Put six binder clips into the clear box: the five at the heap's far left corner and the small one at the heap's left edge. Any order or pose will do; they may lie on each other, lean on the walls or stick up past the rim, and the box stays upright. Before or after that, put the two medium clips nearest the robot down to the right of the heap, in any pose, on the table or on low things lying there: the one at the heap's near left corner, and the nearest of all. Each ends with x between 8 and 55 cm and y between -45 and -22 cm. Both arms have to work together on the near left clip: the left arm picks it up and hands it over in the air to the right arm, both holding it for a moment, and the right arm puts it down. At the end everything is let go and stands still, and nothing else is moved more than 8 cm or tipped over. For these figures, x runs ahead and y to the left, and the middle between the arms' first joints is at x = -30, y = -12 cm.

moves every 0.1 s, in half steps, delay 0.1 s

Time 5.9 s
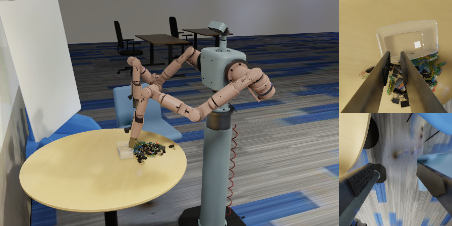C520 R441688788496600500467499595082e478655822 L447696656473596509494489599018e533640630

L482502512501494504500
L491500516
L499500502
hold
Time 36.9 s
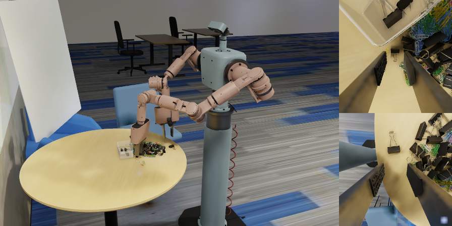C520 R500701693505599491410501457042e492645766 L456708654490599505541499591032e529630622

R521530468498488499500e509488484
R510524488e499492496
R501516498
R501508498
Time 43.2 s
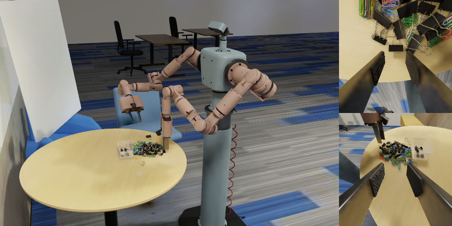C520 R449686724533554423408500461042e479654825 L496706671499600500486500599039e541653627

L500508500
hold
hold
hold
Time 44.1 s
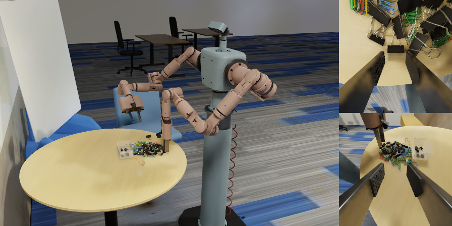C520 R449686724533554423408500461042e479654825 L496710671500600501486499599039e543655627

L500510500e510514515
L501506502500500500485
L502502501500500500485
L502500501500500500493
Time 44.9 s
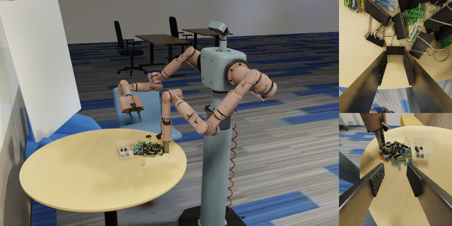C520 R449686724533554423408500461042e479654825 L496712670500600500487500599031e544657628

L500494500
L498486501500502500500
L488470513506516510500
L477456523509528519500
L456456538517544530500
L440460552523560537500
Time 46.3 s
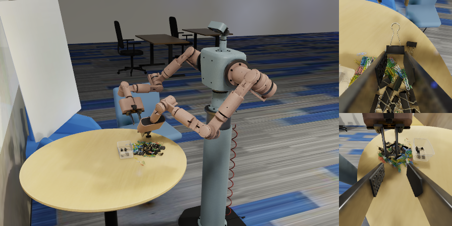C520 R451688720533554422408500461042e480656823 L461699703469572562589498546031e546656618

R509516482 L472494542507512506500
R506510487 L487494525
R504504493 L494496513
L499498504
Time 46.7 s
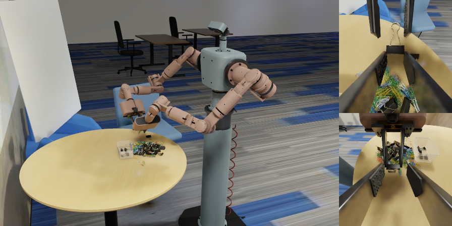C520 R452691716533554422408500461042e481657821 L456698711472568568592500538031e541652623

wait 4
R502502501
R504504501
R506506500
R509508498
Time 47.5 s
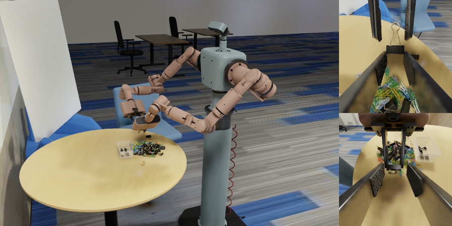C520 R453691716533554422408500461042e481658821 L456698711472567568592500538031e541652624

R508510494
R508512488
R508510488
R507508489
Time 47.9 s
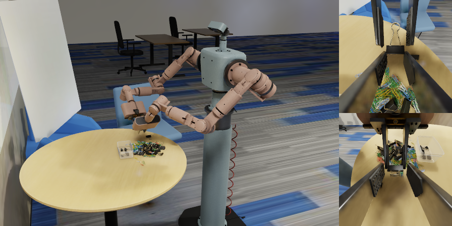C520 R455693715533554422408500461042e482659820 L456698711472567568592500538031e541652624

R504504495498500499482
R501502498500498500482
R500500500500500500493
R502500501500500500493
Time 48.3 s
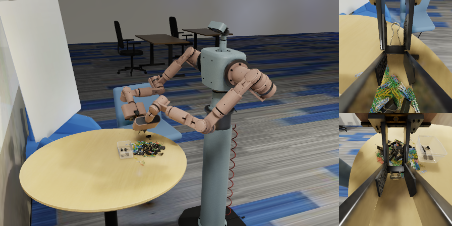C520 R455694714533554422408500461031e483659820 L456698711472568568592500539031e541652623

R500498500499500502493
hold
hold
hold
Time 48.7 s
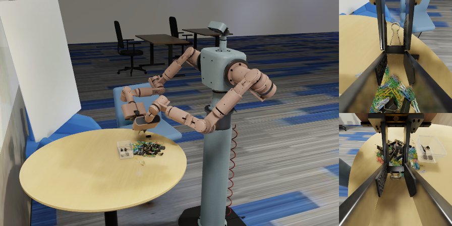C520 R455694713533554422408500461031e483660820 L456698711472568568592500538031e541652623

hold
L499500502500500500516
L498500499500500500516
L500500500500500500506
hold
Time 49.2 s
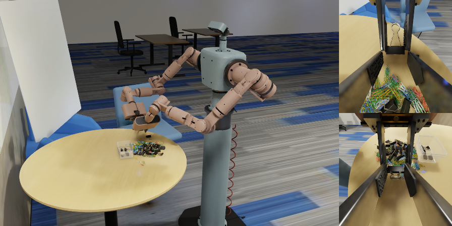C520 R455694713533554422408500461031e483660820 L456698711472568568592500538045e541652624

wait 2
R499498502 L501496496
R499498504 L502494494
R493498509508500502490 L510486480499496498489
R488498515515502504490 L518478464497494497489
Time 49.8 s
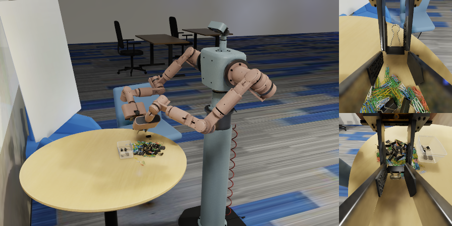C520 R455694714533555423408500461031e482659820 L456697711472567568592499539042e542652622

R479506517536504514504 L532484443488486490500e511500453
R474516518552506521500 L544494425481476480500e510498457
R467520516565506526490 L555510413470468473500
R466524511575506529490 L561520407465458468500
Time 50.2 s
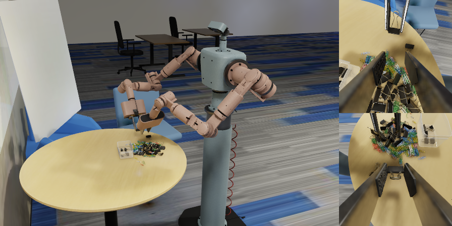C520 R451698718523579443406503466031e476651816 L464694698471577557584492554036e543652615

R467522506573506530504 L563520407463458467500
R470520502569506527500 L565520408464458465500e490498530
R479520500550502520490 L565520408464458465500e491500541
R489520495534500513490 L567518417466456464500
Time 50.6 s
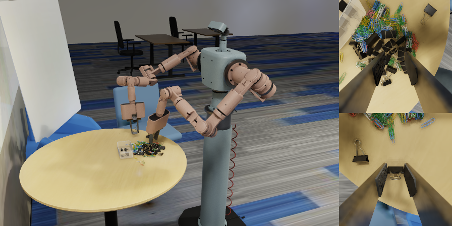C520 R445704721504599490404501473031e471636793 L478699677481595524559491580036e542651616

R492522498519502507504 L555522428471464469500
R499522498506500502500 L543526441477472477500
R503516497500500500490 L526530466485484486500
R502512501 L512532485493494494500
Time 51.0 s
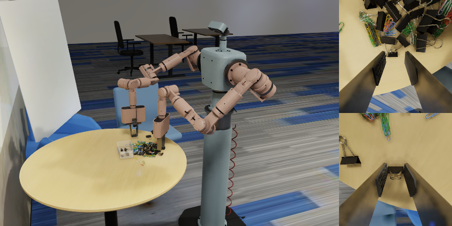C520 R444709720500600502404500473031e473632782 L489704663498600503535498594035e540650621

R499506502500500500504 L504524495e510516509
L502516499e508514510
R500500500500500500490 L503508503
L502502501
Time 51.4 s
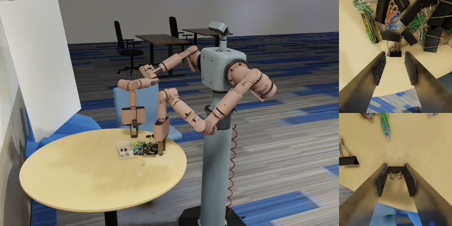C520 R444710720500600502404500474031e473632782 L490709661500600500534500594035e541652622

R500500500500500500504
hold
R500500500500500500514 L500506500
R500500500500500500511 L498510499
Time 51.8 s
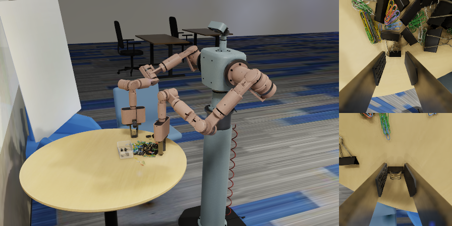C520 R444710720500600502404500474035e473632782 L490709661500600500534500594035e541652622

R500492500 L498512499
R500482500 L500516500
R497456503 L500514500
R496432505 L500510500
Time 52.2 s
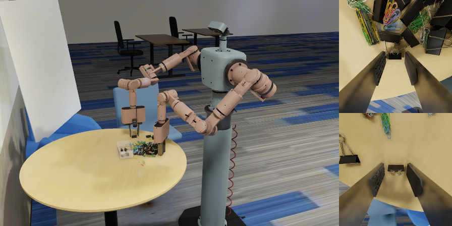C520 R444708721500600502404500473042e472631783 L489711662500600501533499594035e542653622

R492418512 L500504500501498498481
R490414520 L502502501501498498482
R488436520 L501500498500500500493
R489460516 L500500500500500500494
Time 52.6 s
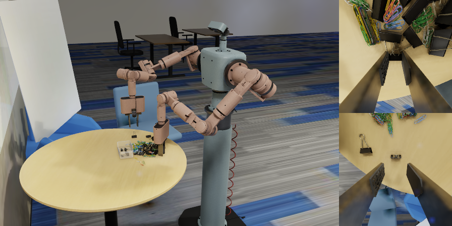C520 R443692724499600502404500473042e469625785 L489712661500600500533500594024e542653622

R495480509 L500500500500500500494
R499494502 L500500500500500500504
L498494499
L498486499
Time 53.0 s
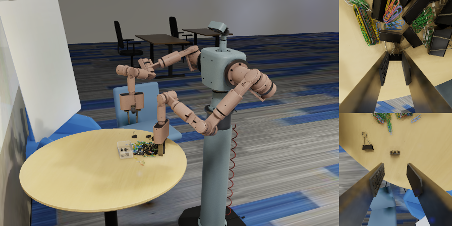C520 R442688725499600502404500473042e468623786 L489712661500600500533500594024e542653622

L481474501501494504500e493492511
L460464503502490507500e487484511
L432460506505482512500
L411456507508476517500
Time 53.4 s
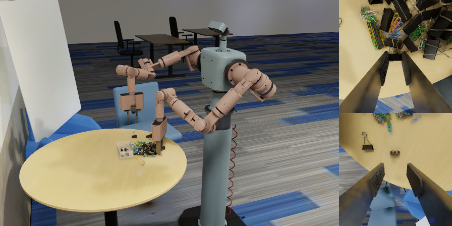C520 R442688725499600502404500473042e468623786 L484707662497600502528499596024e540650624

L403456506509474519500
L399456505509474519500
L396464507507474519500e470448504
L394472508507472519500e470444504
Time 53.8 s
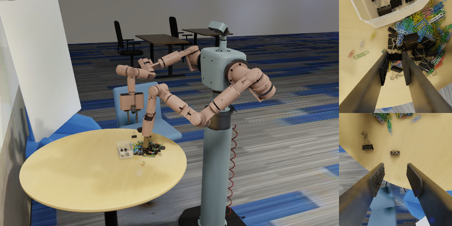C520 R442688725499600502404500473042e468623786 L463699663483598506508495600024e535643627

L393484504507474519500
L395494504508476517500
L415516506506480514500
L434530507505486512500
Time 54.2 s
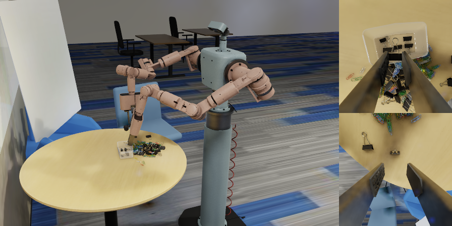C520 R442688725499600502404500473042e468623786 L441697664469595507490489599024e530633630

L464544504503492505500e490478512
L483548502e494486507
L492532498
L500518500
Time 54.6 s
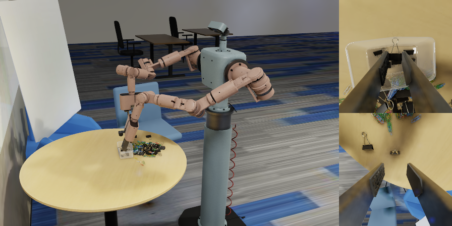C520 R442688725499600502404500473042e468623786 L434706665466594507484487598024e528630634

L499508502
L500502500
hold
hold
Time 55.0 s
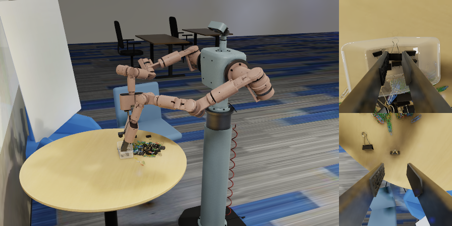C520 R442688725499600502404500473042e468623786 L434707665465594507484487598024e528630634

hold
hold
L500500500500500500514
L500500500500500500508
L500494500
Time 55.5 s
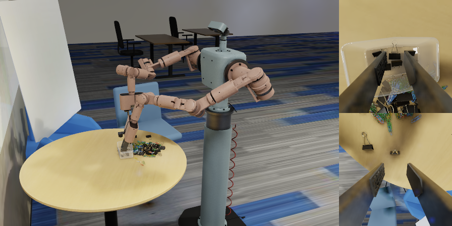C520 R442688725499600502404500473042e468623786 L433707665465594507484487598032e528630634

L502488501
L506464500
L509442498
L514426495
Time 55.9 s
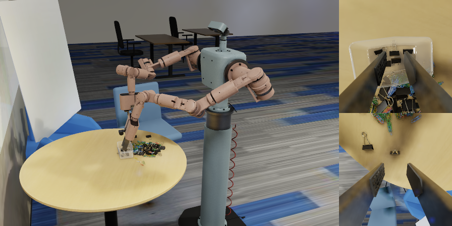C520 R442688725499600502404500473042e468623786 L435702665466594507485487598032e528630632

L517416492
L513436491e496482470
L508458494e496484476
L504480495
